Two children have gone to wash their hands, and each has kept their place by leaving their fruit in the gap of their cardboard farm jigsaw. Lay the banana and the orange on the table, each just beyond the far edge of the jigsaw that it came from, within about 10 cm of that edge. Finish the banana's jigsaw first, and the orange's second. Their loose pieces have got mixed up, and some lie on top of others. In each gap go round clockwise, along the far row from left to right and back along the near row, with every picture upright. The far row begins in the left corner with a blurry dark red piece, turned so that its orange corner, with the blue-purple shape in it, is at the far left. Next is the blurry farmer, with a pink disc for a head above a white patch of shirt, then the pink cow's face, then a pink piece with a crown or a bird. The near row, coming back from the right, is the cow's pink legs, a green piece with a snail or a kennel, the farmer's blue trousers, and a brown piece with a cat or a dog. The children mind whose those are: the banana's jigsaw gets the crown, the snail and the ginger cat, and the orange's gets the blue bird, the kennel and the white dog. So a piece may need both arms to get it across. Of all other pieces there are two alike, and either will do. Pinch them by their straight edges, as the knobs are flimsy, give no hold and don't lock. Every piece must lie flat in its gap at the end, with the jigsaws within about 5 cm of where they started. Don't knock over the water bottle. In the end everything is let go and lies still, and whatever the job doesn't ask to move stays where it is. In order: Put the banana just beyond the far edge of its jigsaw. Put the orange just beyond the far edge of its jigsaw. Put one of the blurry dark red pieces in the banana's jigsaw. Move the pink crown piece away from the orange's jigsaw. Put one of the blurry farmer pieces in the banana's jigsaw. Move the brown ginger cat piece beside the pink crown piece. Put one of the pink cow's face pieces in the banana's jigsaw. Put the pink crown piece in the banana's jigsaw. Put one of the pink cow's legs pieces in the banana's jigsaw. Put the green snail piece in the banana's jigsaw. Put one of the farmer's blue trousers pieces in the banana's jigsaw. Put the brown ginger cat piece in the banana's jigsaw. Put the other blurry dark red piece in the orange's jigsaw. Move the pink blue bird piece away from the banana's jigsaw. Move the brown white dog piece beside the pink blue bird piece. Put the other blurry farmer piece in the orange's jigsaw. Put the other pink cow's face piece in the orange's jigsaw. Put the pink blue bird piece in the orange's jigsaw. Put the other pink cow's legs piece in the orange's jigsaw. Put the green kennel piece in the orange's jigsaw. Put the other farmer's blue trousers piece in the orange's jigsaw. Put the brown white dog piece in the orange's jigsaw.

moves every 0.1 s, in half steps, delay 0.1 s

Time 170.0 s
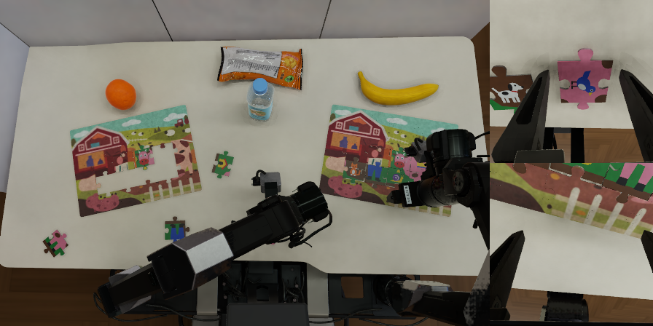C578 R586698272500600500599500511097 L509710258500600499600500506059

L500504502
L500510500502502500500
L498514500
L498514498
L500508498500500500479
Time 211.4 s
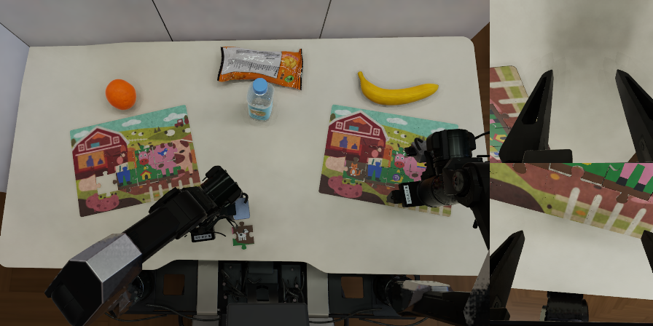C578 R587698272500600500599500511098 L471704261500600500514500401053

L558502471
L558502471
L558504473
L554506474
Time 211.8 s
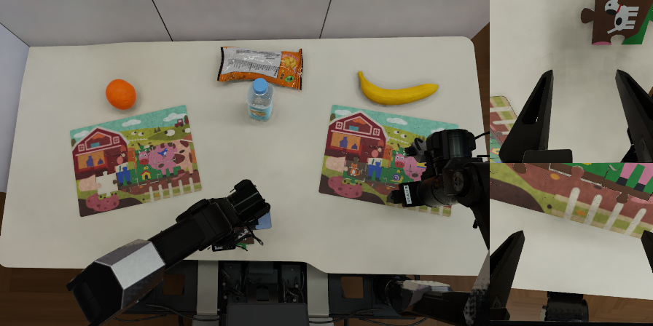C578 R587698272500600500599500511098 L483704255501600500513500401053

L547508477
L533508482
L526508485
L520508488
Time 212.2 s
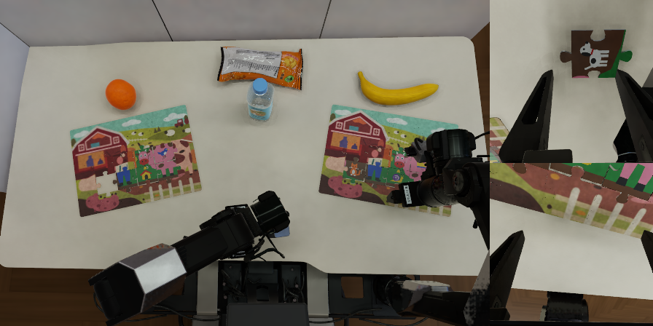C578 R587698272500600500599500511098 L491705252501600500512500401053

L518508489
L511506492
L509508492
L507510495
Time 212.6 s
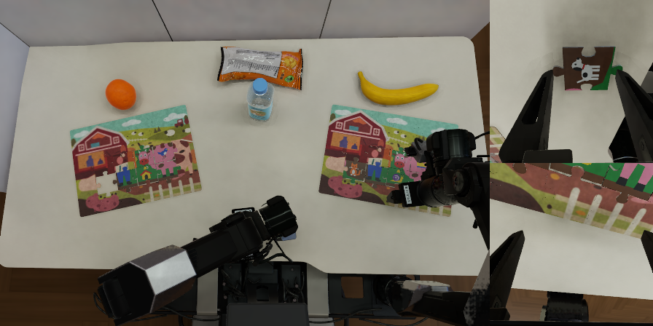C578 R587698272500600500599500511098 L495707251500600500512500401053

L507512495
L505514495
L501516496
L499510496
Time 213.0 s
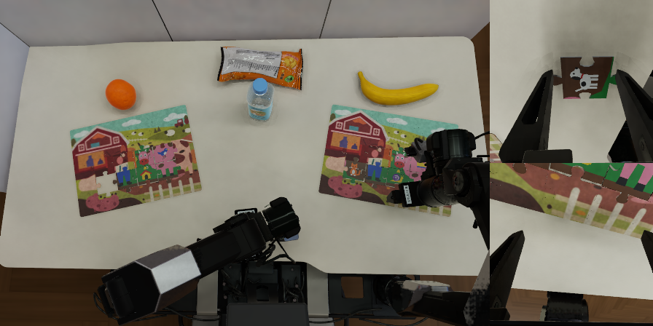C578 R587698272500600500599500511098 L496708251500600500511500401053

L500504498
hold
hold
L499506496
L501512496500502500500
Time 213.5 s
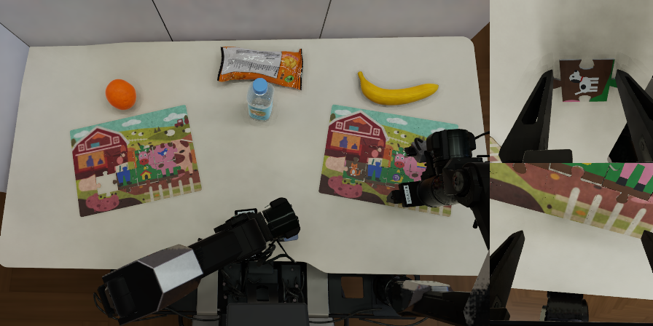C578 R587698272500600500599500511098 L496709250500600500511500401053

L499516496
L500516498
L498510498500500500485
L500506498500500500485
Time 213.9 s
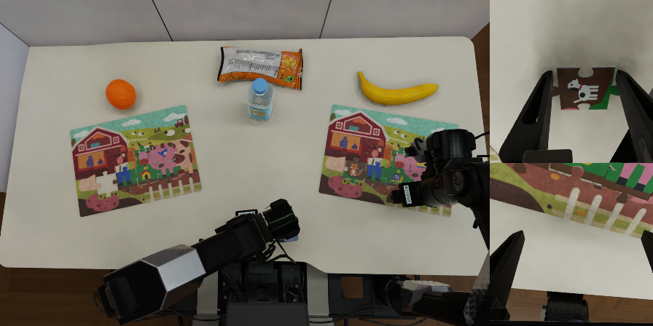C578 R587698272500600500599500511098 L496712250501600500511500401050

L498502498500500500491
L498502498498502502494
L498504498498502502494
L498504498500500502494
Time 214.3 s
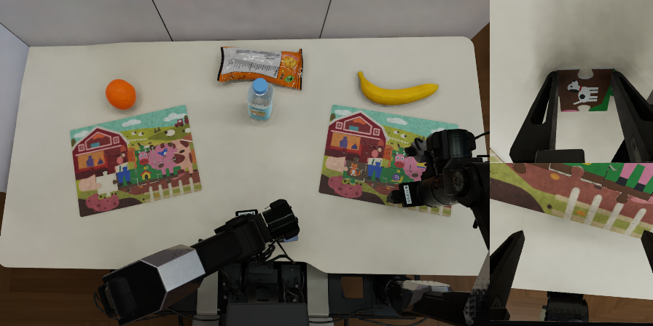C578 R587698272500600500599500511098 L496712250501600500511500401044

L498502500500500502505
L498502498
hold
L500492500
L500480500
L473466509
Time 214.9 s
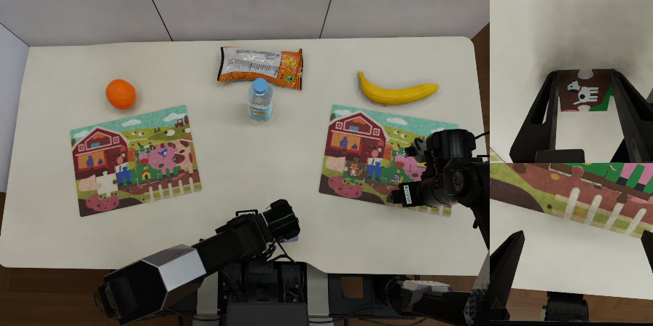C578 R587698272500600500599500511098 L496712250499600499511499401044

L451454521502498498500
L432458529501494496500
L430468531501492496500
L432480529501492496500
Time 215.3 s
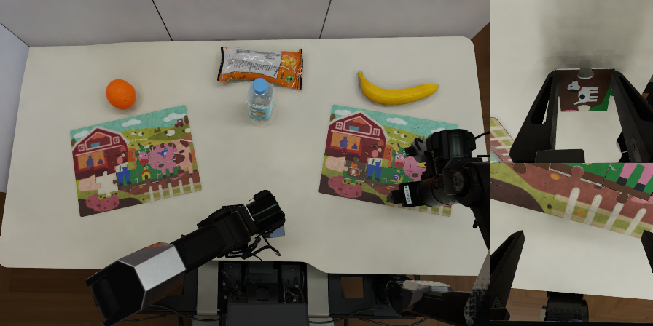C578 R587698272500600500599500511098 L487707253498600498511499401044

L436484528503494495500
L438488528503494495500
L440488527503494495500
L440490527504494497500
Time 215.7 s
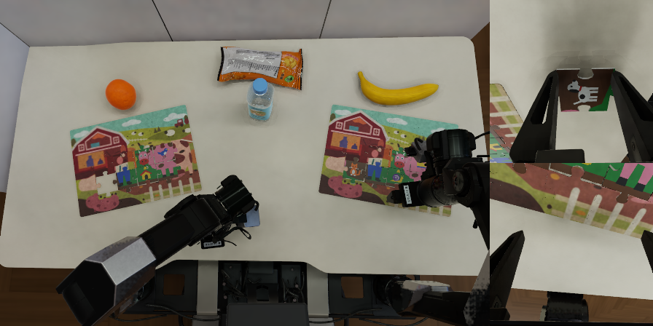C578 R587698272500600500599500511098 L476706257498600498512498401044

L440490527504494497500
L440492527502492498500
L440492527504492497500
L440492527504492497500
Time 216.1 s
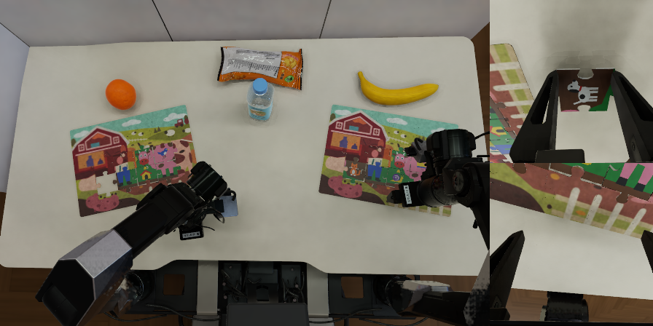C578 R587698272500600500599500511098 L464705261498600498515498401044

L440492525504494497500
L438492526504494497500
L438492526504492497500
L438492528504492497500
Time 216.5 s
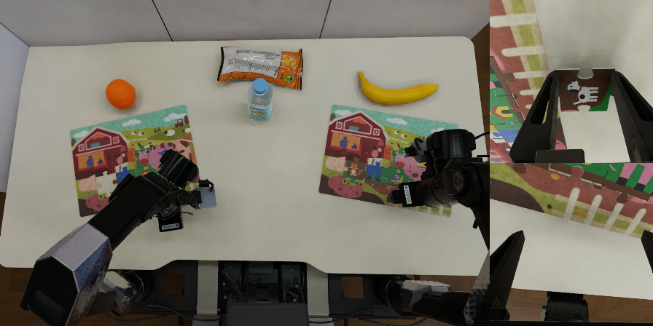C578 R587698272500600500599500511098 L452705266499600498517498401044

L438492528504492497500
L438494526504492499500
L438494526504492499500
L438494526504492499500
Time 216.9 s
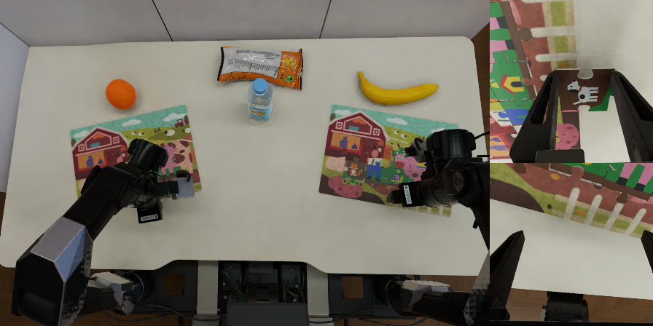C578 R587698272500600500599500511098 L442705270500600498519498402044

L436494528504492499500
L438494528504494499500
L438494528
L436496526
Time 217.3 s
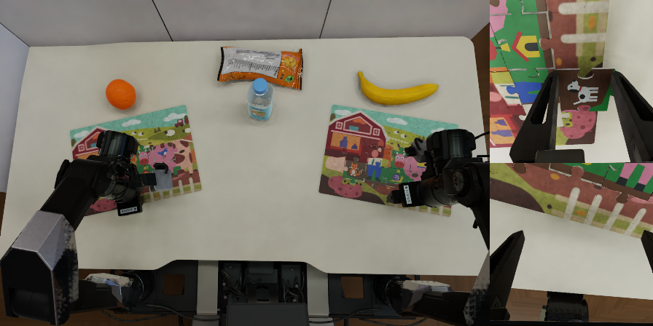C578 R587698272500600500599500511098 L429705274500600498520498402044

L436496526
L440500525
L447500522
L460500515
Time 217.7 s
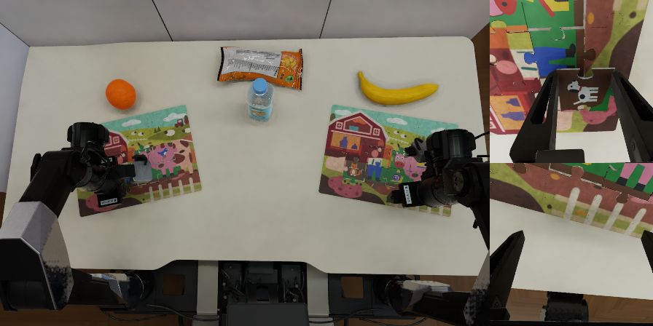C578 R587698272500600500599500511098 L418705279500600499521499402044

L468502512
L472504511
L474504511
L481500510
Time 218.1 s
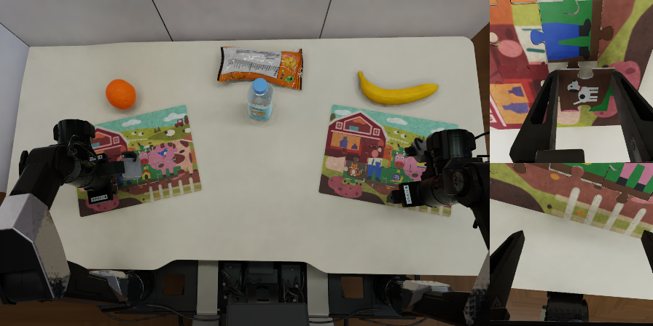C578 R587698272500600500599500511098 L412707280501600498521498402044

L489502508
L491506508
L493510505
L494512501
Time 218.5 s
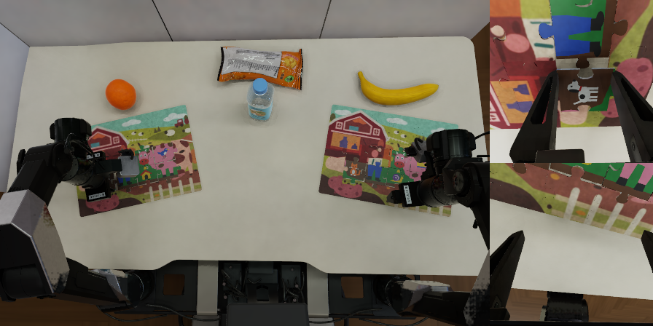C578 R587698272500600500599500511098 L411708282501600499522499402044

L496510501
L496504503
L496500503
L494496503
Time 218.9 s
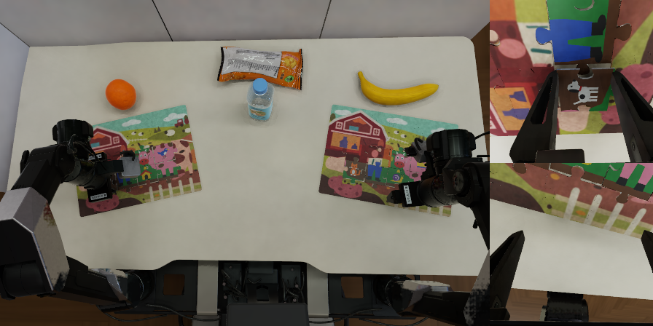C578 R587698272500600500599500511098 L411710281501600499522499402044

L494496503
L496496503
L496496503
L496496503
L498496502
hold
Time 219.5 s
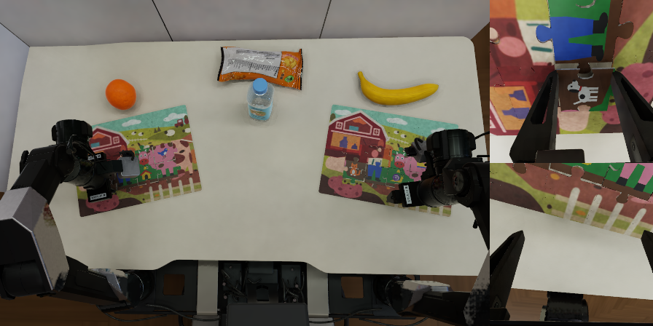C578 R587698272500600500599500511098 L410711281501600499522499403044

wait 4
L500502500500500500507
L498504502
L498506502
L500508500
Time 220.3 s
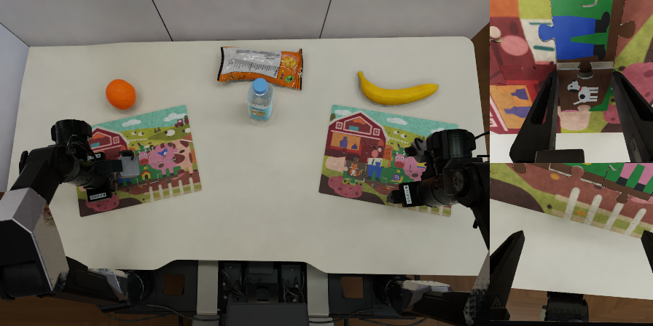C578 R587698272500600500599500511098 L410710282500600500522500403044

L500506500
L500504498
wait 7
L500502500
L500504498
L500504498
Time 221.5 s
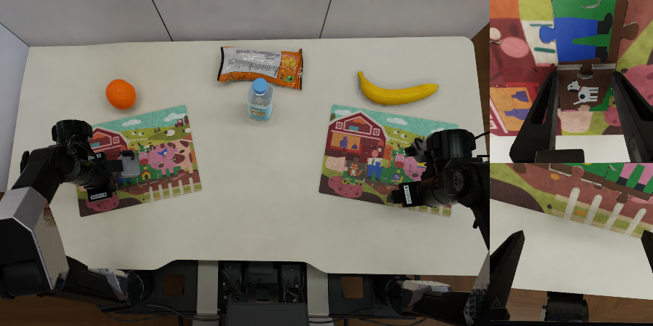C578 R587698272500600500599500511098 L410711282500600500522500403044

hold
hold
hold
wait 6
L500500500500500500514
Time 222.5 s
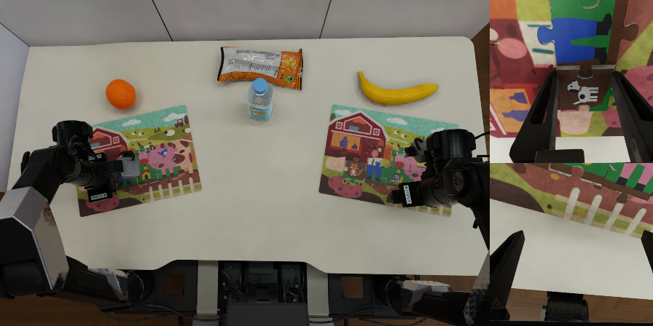C578 R587698272500600500599500511098 L410712282500600500522500403044

L500500500500500500509
hold
hold
hold
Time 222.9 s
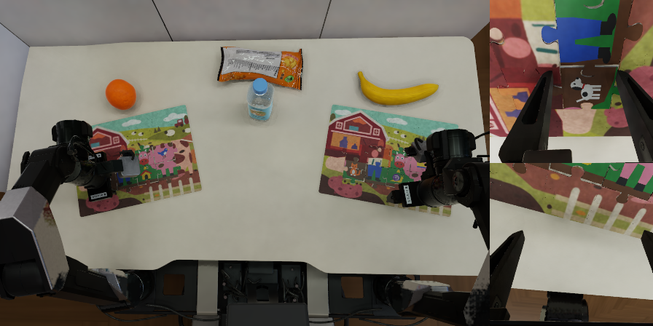C578 R587698272500600500599500511098 L410712282500600501522501403053

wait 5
L501476496
L502452491
L504426479502500502540
L507414462504500501540
L508420454506500501532
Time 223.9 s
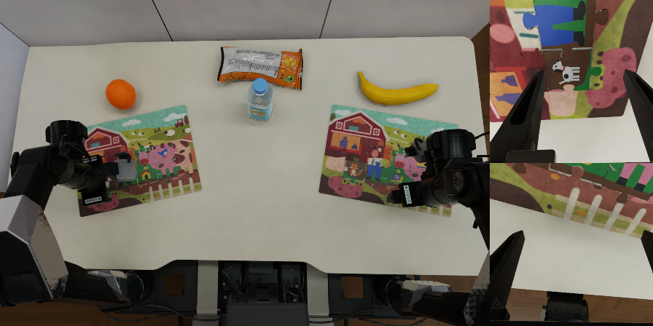C578 R587698272500600500599500511098 L410705278501600496522496403066

L508430458506500501513
L506458477
L503480495
L501494504
